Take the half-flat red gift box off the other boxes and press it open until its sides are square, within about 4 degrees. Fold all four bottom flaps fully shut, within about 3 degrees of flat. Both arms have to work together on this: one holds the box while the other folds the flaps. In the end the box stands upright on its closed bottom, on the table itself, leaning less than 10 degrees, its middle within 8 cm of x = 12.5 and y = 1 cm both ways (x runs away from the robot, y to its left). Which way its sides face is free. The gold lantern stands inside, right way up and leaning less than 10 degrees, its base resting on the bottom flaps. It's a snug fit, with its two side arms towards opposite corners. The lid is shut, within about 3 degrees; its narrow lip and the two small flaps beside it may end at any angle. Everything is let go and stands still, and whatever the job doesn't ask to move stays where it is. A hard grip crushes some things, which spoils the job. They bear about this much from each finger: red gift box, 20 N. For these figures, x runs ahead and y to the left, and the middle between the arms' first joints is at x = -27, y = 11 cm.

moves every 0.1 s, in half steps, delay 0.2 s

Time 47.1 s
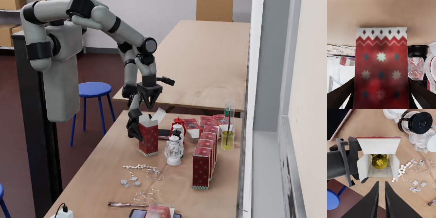C522 R487667660502600499553498415007e427566644 L484701660544554428585502553058e457625768

R497498503
R499498502
hold
hold
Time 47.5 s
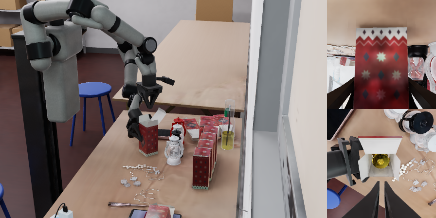C522 R487667660501600499553499415007e427566644 L484701660544554428585502553058e457625768

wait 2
R525498516
R549498533
R553498538
R546502542500496500495
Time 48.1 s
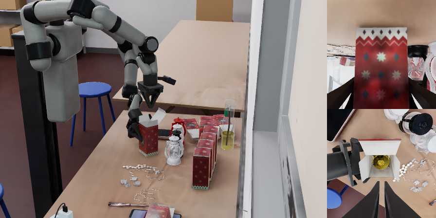C522 R492665662501600500551499414007e429567646 L484701660544554428585502553058e457625768

R553502538498498500495
R550500537
R533526533
R524552523
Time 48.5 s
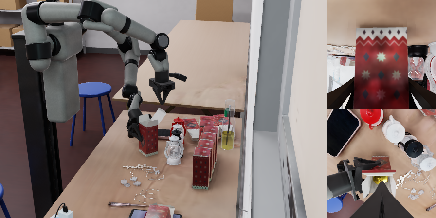C522 R502665669502600500551499414000e436573653 L484701660544554428585502553058e457625768

R510568514
R498568509
R484540492
R468518481
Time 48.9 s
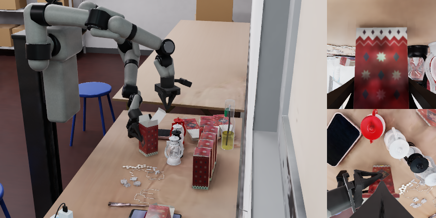C522 R505675672501600501552500415000e440579656 L484701660544554428585502553058e457625768

R463490474
R462474464e473468457
R450478455e465466449
R445482454
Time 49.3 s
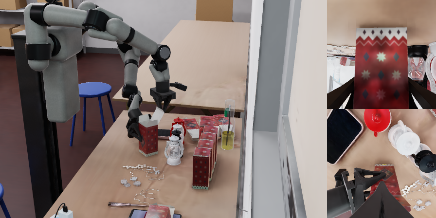C522 R498675669501600500554500416000e437577650 L484701660544554428585502553058e457625768

R460486465
R469502467
R468516473
R469520477
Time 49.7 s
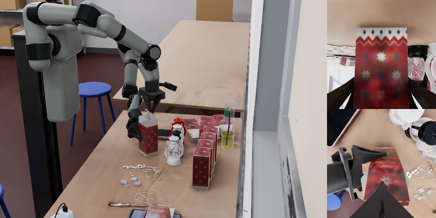C522 R489674663501600500553500415000e431572643 L484701660544554428585502553058e457625768

R483520482
R491522488
R487522489
R487522489
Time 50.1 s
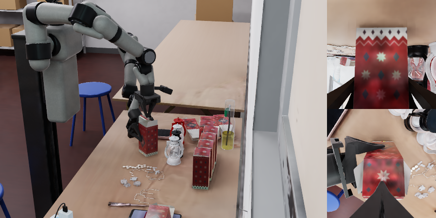C522 R484677660501600500553500415000e429572640 L484701660544554428585502553058e457625768

R492516492
R496514493
R499514494
R499514494
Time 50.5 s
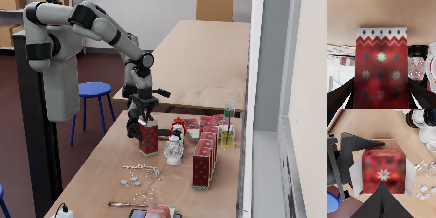C522 R483680659501600500553500415000e429573639 L484701660544554428585502553058e457625768

R499514494
R499514494
R499514494
R499512494
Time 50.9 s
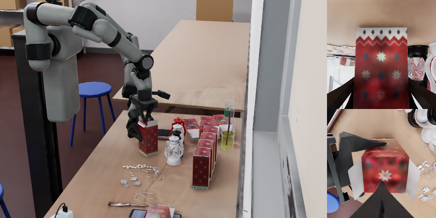C522 R482682659500600501552501415000e430574638 L484701660544554428585502553058e457625768

R500506494
R503504495e502496510
R503504495
R502504493
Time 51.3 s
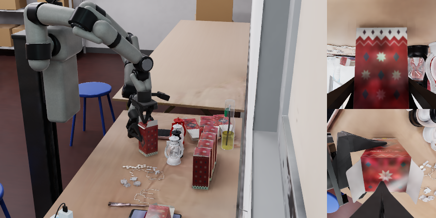C522 R482683659500600501553500415000e430574638 L484701660544554428585503553058e457625768

R502504493
R500504494
R500504494
R501504496
R501504496
R501504496
R501504496
R501504496
R500476492 L500500500500500498514
R499448488 L500500500500500498509
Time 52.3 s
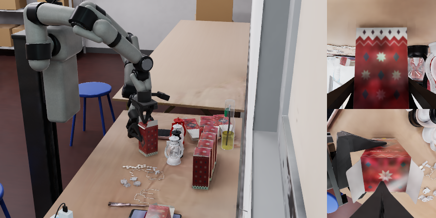C522 R482683659500600501553500415000e429573639 L484701660544554428585503553058e457625768

R496432474 L499498504500500500519e508480490
R493432465 L498500507500500500513e510472489
R492444459 L488500528501500498509
R493454463 L482498542
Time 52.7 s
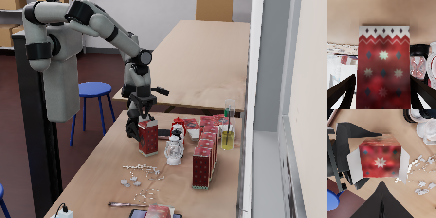C522 R481674655500600500552500415000e425568638 L483701660542554427585503552078e457623769

R492462469 L475502549
R494476485 L489502532e501470504
R497490495 L491498523e507468494
R496498501 L496492517
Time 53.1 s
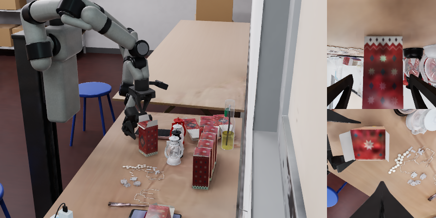C522 R480667649501600500552499415000e420564636 L478701668543554427585503553079e457619771

R496498501 L497496519
R496498501 L493500520
R496498501 L490502519e503480495
L493498512e506478490
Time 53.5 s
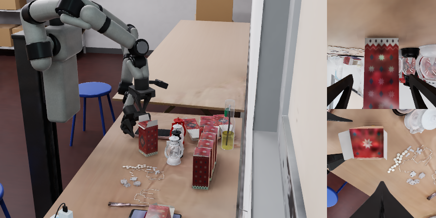C522 R480667649501600500552500415000e419563636 L477700671543553427585502553079e458615771

L500496508
L503496505
L500498508
L496500509e504486491
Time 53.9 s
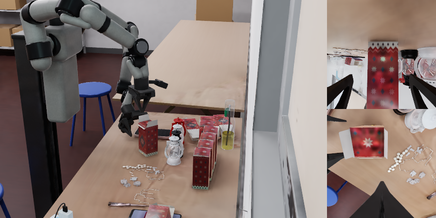C522 R480666649501600500552500415000e419563636 L476700673543553427585503552079e458612771

L497502511e505484488
hold
L507496496
L506500500
